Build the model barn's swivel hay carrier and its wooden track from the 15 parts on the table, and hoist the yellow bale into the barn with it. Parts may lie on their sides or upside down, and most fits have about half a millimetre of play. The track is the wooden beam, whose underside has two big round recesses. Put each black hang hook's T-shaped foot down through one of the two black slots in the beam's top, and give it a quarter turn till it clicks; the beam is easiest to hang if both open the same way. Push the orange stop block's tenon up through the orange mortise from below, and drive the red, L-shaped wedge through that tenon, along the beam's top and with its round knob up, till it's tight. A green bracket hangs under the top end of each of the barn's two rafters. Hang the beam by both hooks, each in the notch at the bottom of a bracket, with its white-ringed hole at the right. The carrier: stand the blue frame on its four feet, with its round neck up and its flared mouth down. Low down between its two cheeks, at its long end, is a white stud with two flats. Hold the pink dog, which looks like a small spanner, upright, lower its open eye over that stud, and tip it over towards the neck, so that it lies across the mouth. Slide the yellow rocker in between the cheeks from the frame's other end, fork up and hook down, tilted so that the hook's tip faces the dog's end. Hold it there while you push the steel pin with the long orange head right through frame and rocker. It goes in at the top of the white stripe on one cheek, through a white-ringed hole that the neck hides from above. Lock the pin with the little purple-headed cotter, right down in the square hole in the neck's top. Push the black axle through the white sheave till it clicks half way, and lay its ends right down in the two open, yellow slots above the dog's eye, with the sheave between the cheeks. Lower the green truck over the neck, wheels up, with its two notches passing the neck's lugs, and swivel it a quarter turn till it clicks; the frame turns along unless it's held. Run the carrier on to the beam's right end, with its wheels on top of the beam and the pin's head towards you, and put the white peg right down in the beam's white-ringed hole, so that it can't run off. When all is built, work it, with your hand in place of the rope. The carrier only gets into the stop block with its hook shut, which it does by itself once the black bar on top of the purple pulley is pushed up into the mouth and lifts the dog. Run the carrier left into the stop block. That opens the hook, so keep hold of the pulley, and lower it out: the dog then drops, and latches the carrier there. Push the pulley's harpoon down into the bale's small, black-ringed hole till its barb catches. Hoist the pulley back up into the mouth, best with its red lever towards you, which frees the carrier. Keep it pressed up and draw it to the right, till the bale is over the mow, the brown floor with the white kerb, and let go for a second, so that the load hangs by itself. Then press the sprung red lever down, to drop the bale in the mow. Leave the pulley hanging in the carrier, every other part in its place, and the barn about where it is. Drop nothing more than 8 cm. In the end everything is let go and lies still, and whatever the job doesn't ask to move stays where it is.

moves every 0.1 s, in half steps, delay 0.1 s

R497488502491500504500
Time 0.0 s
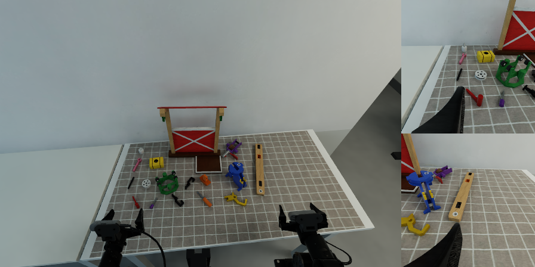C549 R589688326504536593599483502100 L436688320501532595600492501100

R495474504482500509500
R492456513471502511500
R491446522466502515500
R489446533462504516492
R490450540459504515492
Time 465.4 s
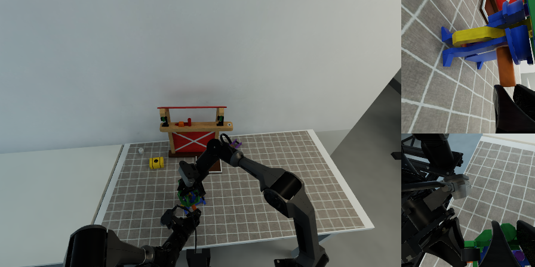C549 R480687336438569463452504588018 L499707327545549575551417524015

R497532502
R497530502
R497524502
R497520502
R497518502
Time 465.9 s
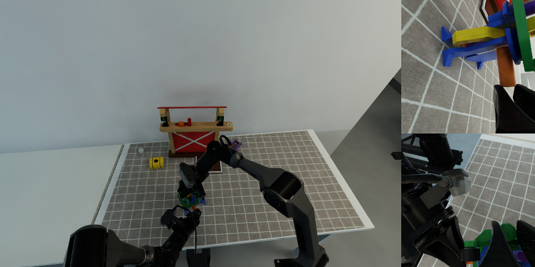C549 R480689335437569464452503588018 L499707327545549575551417524015

R498518501
R498518501
R497518502
R497516502
R497516502
R497516502
R497516502
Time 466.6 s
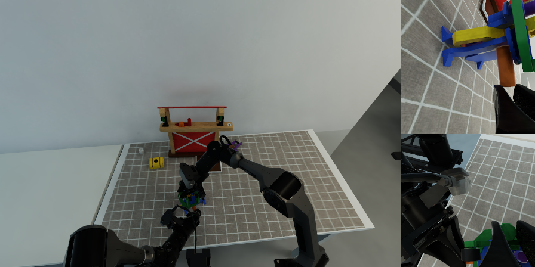C549 R480690335438569463452503588018 L499707327545549575551417524015

R498514501
R498508501
R500508500
R499508498
R500508500
R500508500
R499508498
R500508500
R499508498
R500508500
R500508500
R499508498
R500508500
R500508500
R500508500
R498504504499514498490
R496498508499528498490
R495500514499546498490
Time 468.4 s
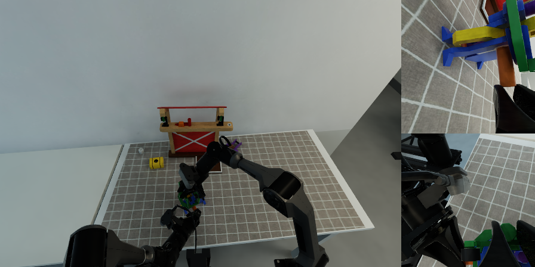C549 R480690336437569465455504589018 L499708327545549575551417524015

R493500518497556500490
R494500519496564498490
R497500522496566498490
R499500523496568498490
R502502523497566500490
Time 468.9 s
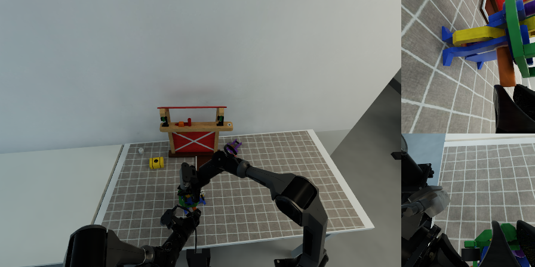C549 R479691339429570491491504600018 L499708327545549575551417524015

R504500522497566500490
R505500521497564500490
R507500520498558501490
R507498517498550501490
R505498514498542501490
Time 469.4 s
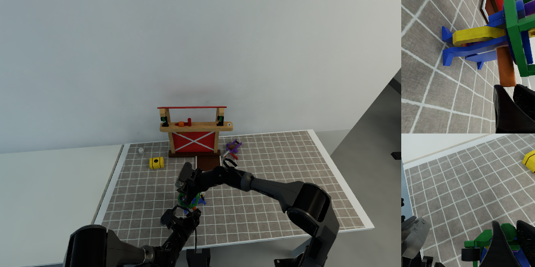C549 R480691343432570521533504594018 L499708327545549575551417524015

R506498511498536501490
R504498509500530503490
R506498508500526503490
R505500506500524503490
R505500506498522501490
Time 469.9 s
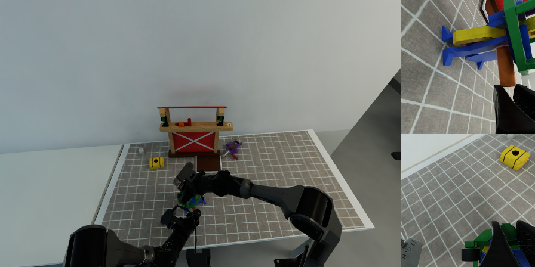C549 R481691345439571536553504584018 L499708327545549575551417524015

R506500505498522501490
R506502505498524501490
R508502507498526501490
R506502508497528500490
R507502510497532500490
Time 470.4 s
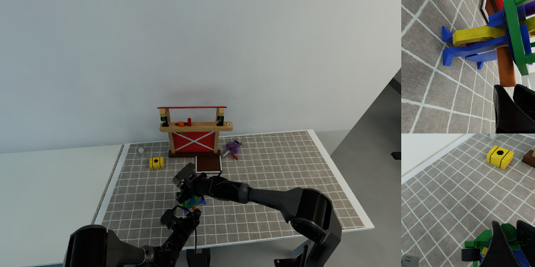C549 R482691346445570545566504575018 L499708327545549575551417524015

R510502510499536498490
R511502512497542500490
R513502510498544501490
R513500510500540500490
R512500509500538500490
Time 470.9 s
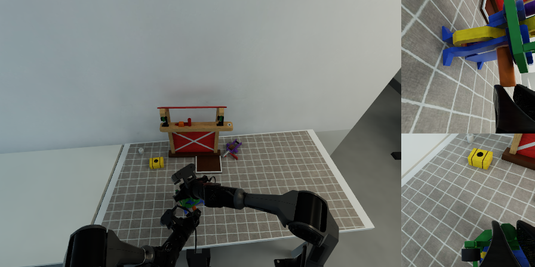C549 R484691347457571556581504558018 L499708327545549575551417524015

R508500507500526500490
R505500506500514500490
R504500505500508500490
hold
hold
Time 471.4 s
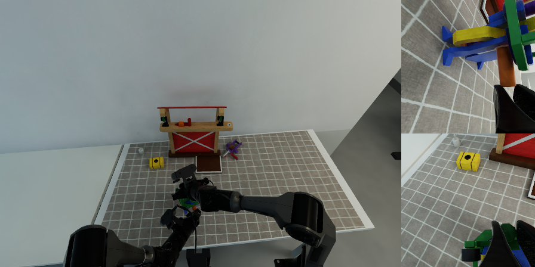C549 R485691348464571560588504548018 L499708327545549575551417524015

R500500503501504502514 L500500500500500500514
R500500503501504502511 L500500500500500500512
R509486488500502500508 L491488482500500500509
R518470474 L481476464
R526458458 L452464466506492501500
R530450450 L426460477510482500500
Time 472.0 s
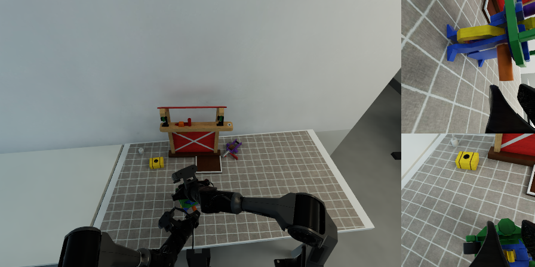C549 R486689345464571560589506546028 L497706323544550574550417526025

R539458434 L387464512516466508500
R543466421502498496500 L360470539519456516500
R548484417502500496505 L365478560517460523500
R549496422500502497505 L382480569513466525500
R538516450502502499505 L422484573510482520500
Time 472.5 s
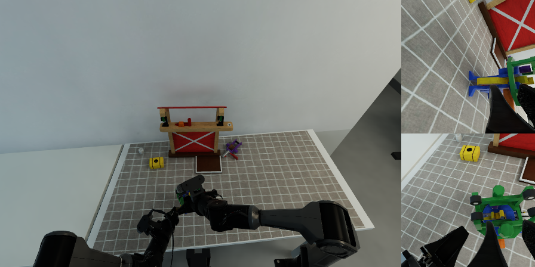C549 R493683330465572560588505547031 L474702327521547586548419533025

R522528476 L457484574507494517500
R509518496 L489490570502508513500
R503506500506498501500 L504492569499516513500
R497498500506496501500 L511498569495524514500
R497498500504496499500 L513502568493528515500
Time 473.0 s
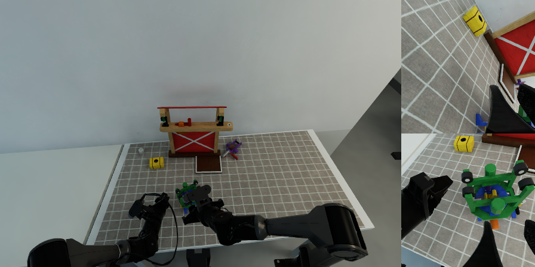C549 R498686325467572561590504544034 L463701341511548587553423536025

R497498500504496499500 L502510560487532519500
R498498501 L493518555483534525500
R498498501 L472526543477534532500
R497498502 L454532532471534539500
R498498501 L423532514464534546500
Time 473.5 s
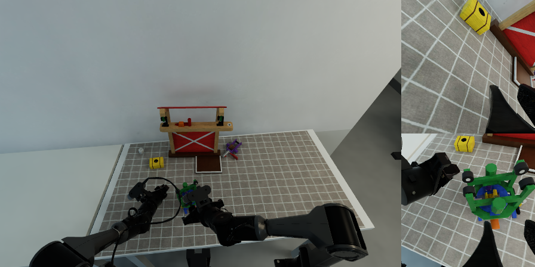C549 R497686325467572561589504545034 L460706352519561577569436534025

R498498501 L401530501460532554500
L378516483458530561500
L365502473458528564500
L360474459458526568500
L361446453461524566500
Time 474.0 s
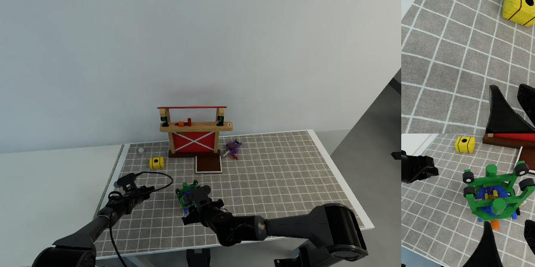C549 R497686325467572561589503545034 L438713348505586551591476533025

L414408451473536557500
L467384452480548547500
L537388465495556524500
L582404479506558505500
L598426492514550489500
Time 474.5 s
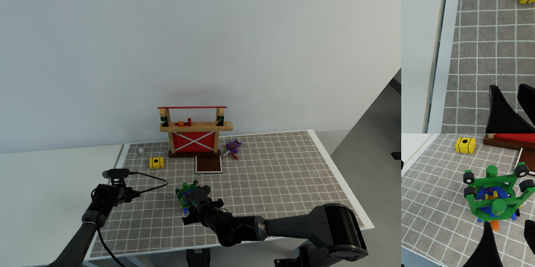C549 R497686325466571561589503546034 L428697338489592538599509508025

L600440501518542484500
L582452504518530484500
L568460505517524485500
L540468508513514491500
L522476509510510497500
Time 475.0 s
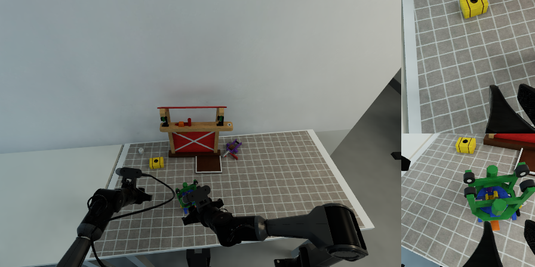C549 R497686325466571561589503546034 L445689336508589544599498486025

L508480511510506500500
L506480511508504501500
L503480510508504501500
L503480510508502501500
L501480512508502501500
L501480512508502501500
L501480512508502501500
L501480512508502501500
L501480512508502501500
L501480512508502501500
L501480512508502501500
L501484512508502501500
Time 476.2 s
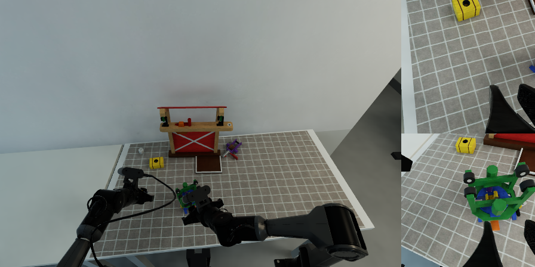C549 R497686325466571561589503546034 L447688336510589545598498483025

L502488509506502501500
L499492506
L498494504
L500496503
L500498503
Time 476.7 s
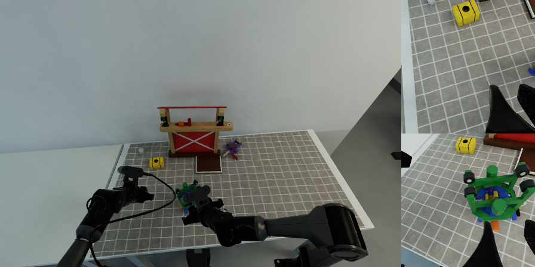C549 R497686325466571561589503546034 L447687337510588547598498482025

L498498501
L500496503
L500498503
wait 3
R495512514
R491522522500498500500
R489528528
R492528526
R494524522
R494522519500500500500
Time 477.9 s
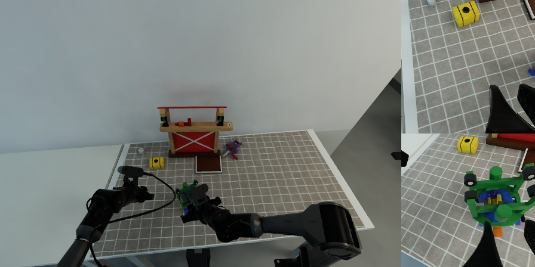C549 R495689328465571561588503548034 L447686337510587547598498482025

R494520519
R495518516
R495516516
R495514516
R493512515
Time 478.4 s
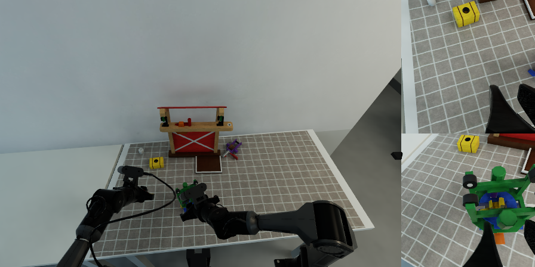C549 R494692331464571561587503549034 L447686337510587547598498482025

R494508512
R494502509
R494498509500502503466
R496498508500502503466
R496498508500502503481
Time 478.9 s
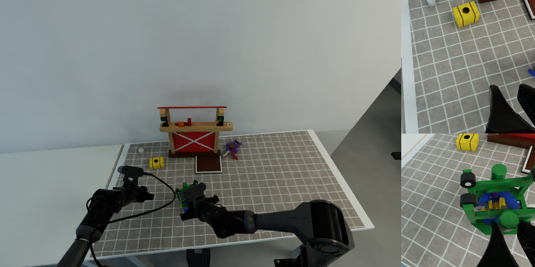C549 R494694331464571560587502549019 L447686337510587548598498482025

R496498508500502503484
R496498508500502503484
R496498508500502503484
R496498508
R496498508
R498498507
R498498507
R496498505
R496498505
R496498505
R496498505
R496498505
R496498505
R496498505
R496498505
R496498505
R498498504
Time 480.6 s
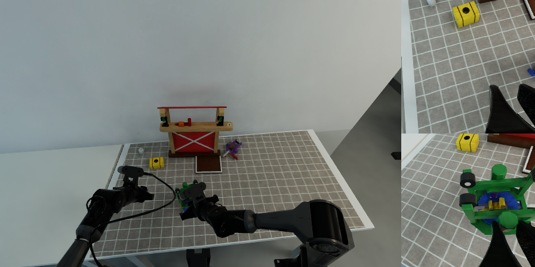C549 R493694332464571560587503548018 L447686337510587548598498482025

hold
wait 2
R500470500
R500440497
R500418497
R502400496502498503490
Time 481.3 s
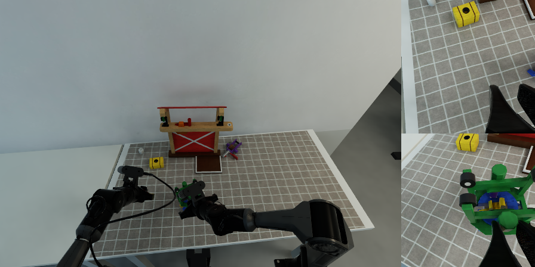C549 R493692332465573559588503548018 L447686337510587548598498482025

R526388515502502503490
R549388533501506502490
R586400559497514500490
R611412577494520499490
R629430584494522499490
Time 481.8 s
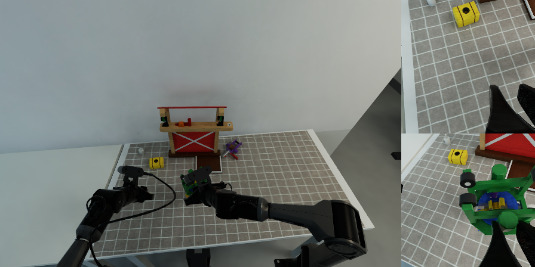C549 R502677339471575560591502542018 L447686337510587548598498482026

R633440583496520501490
R632442581499518506490
R630442578503518508490
R628438579509520508490
R624432580513520508490
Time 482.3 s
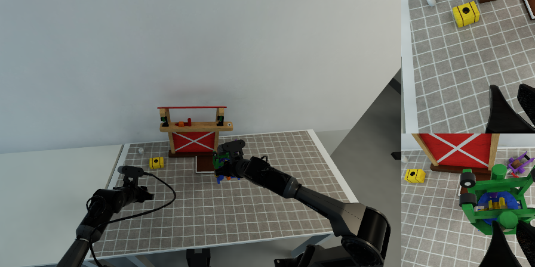C549 R531669357484579560597502523018 L447686337510587548598498482026

R613428586516520508490
R602420591522518509490
R569414593523514508490
R537418594524510505490
R490434577521504505490
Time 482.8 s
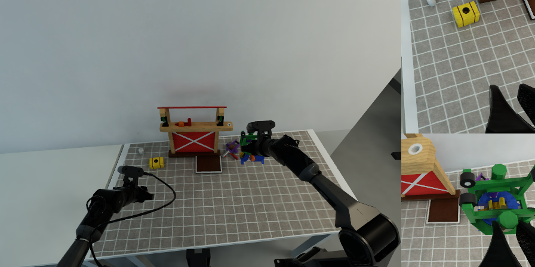C549 R555661375495576565600502505018 L447686337510587548598498482026

R460448557516500505490
R461460531511496504490
R472464513511496504490
R484462505511496504490
R487462502511496504490
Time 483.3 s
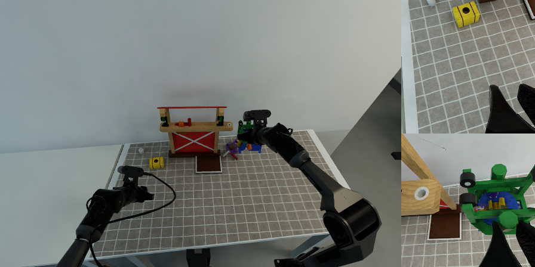C549 R552659384497574567600501503018 L447686337510587548598498482026

R487462502512496506490
R487462502512496506490
R487462502512496506490
R487462502514496505490
R487462502514496505490
R487462502514494505490
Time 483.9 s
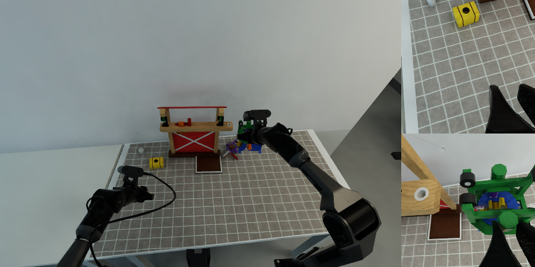C549 R552658384498574567600501502018 L447686337510587548598498482026

R488462501511494504490
R487464502511494504490
R487464502512494506490
R487464502512494506490
R487464502512494506490
R487464502512494506490
R487464502512494506490
R487464502512494506490
R488466501511496504490
R491468502511496504490
R493476500507498502490
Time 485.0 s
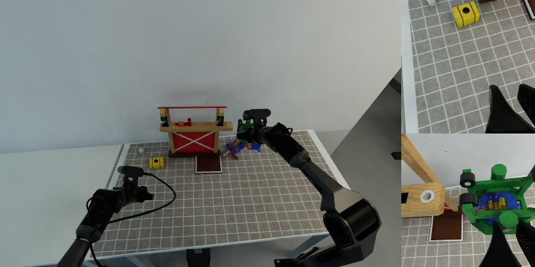C549 R551657385496573568600502504018 L447686337510587548598498482026

R496482501
R497486500
R499488498
R498490497
R499490498
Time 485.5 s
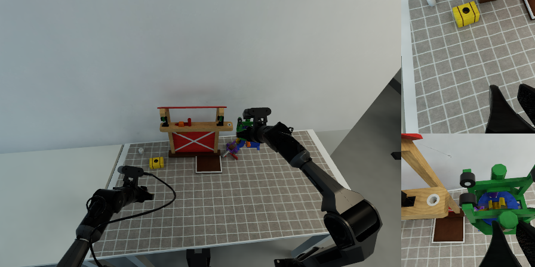C549 R551655385495572570600503504018 L447686337510587548598498482026

R499490498
R499490498
R499490498
R499490498
R499492498
R500494497
R500496497
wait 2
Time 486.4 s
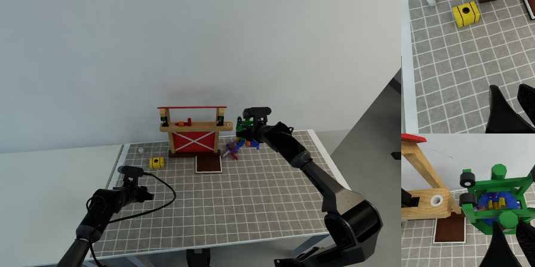C549 R550654385494571570600503504018 L447686337510587548598498482026

hold
hold
hold
hold
hold
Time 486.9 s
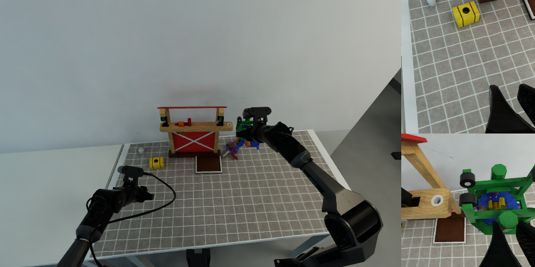C549 R550654385494571570600503505018 L447686337510587548598498482026

hold
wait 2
R496500501
R490500500
R487500499
R484500499
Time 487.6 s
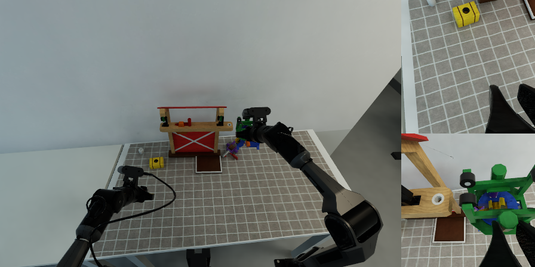C549 R550654384495571570600502505018 L447686337510587548598498482026

R484502502
R484504502
R484506502
R484508505
R484510505
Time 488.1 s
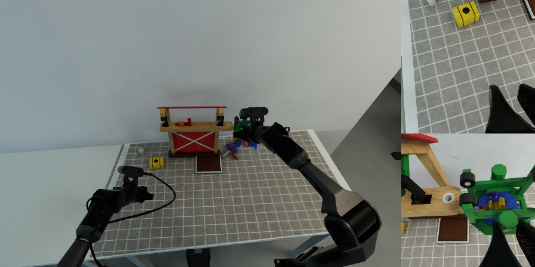C549 R547653383494570571600503505018 L447686337510587548598498482026

R484510505
R484510505
R484510505
R484510505
R484512505
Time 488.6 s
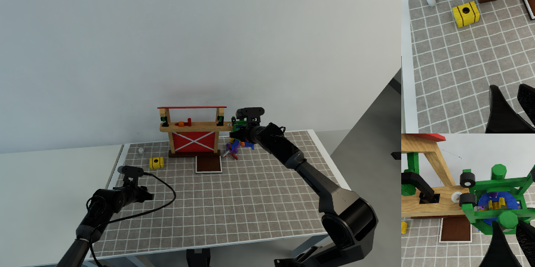C549 R544653383494570571600503505018 L447686337510587548598498482026

R484512505
R484512505
R482514503
R482514503
R482512503
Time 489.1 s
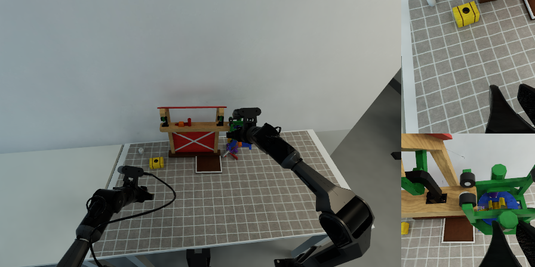C549 R541653383494570571600503505018 L447686337510587548598498482026

R482510503
R482510503
R482510503
R482510503
R482508503
